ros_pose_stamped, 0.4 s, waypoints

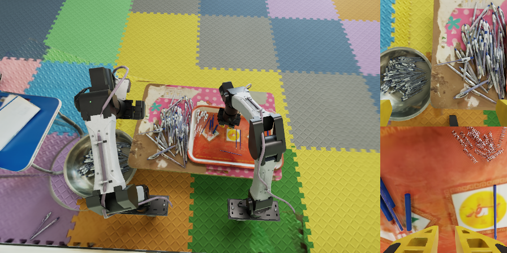R 366 -122 55, -2 0 -100, -28 -96 0, 14. L 273 274 317, 48 -1 -88, -1 -100 1, 94. Camera -132 35 984, 46 1 -89, 4 -100 1
right_pose: {position: {x: 0.3659, y: -0.1221, z: 0.0548}, orientation: {x: 0.990, y: -0.139, z: -0.008, w: 0.001}}
right_gripper: {position: 0.0136}
left_pose: {position: {x: 0.2735, y: 0.2743, z: 0.3170}, orientation: {x: 0.969, y: -0.004, z: 0.248, w: 0.006}}
left_gripper: {position: 0.0940}

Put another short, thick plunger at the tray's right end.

right_pose: {position: {x: 0.3862, y: -0.0845, z: 0.0239}, orientation: {x: 0.979, y: -0.202, z: -0.007, w: 0.001}}
right_gripper: {position: 0.0137}
left_pose: {position: {x: 0.2735, y: 0.2743, z: 0.3172}, orientation: {x: 0.969, y: -0.004, z: 0.249, w: 0.006}}
